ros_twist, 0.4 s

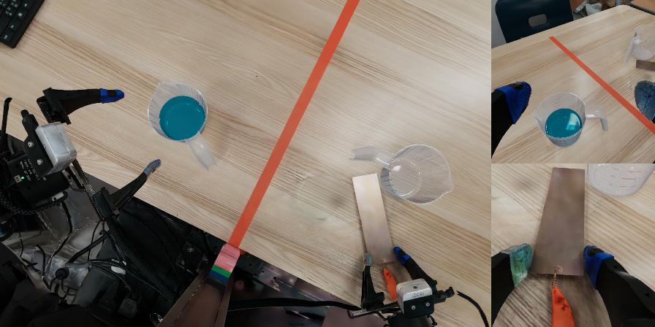R 192 -231 15, 70 56 -44, 63 -78 1, 43. L 184 170 218, 81 -54 -23, -56 -83 -3, 92. Camera 154 5 752, 10 5 -99, 45 -89 0

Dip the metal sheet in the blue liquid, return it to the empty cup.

right_twist: {linear: {x: -0.051, y: -0.017, z: 0.055}, angular: {x: 0.04, y: 0.05, z: 0.10}}
right_gripper: {position: 0.000}
left_twist: {linear: {x: 0.000, y: 0.000, z: 0.000}, angular: {x: 0.00, y: 0.00, z: 0.00}}
left_gripper: {position: 0.092}
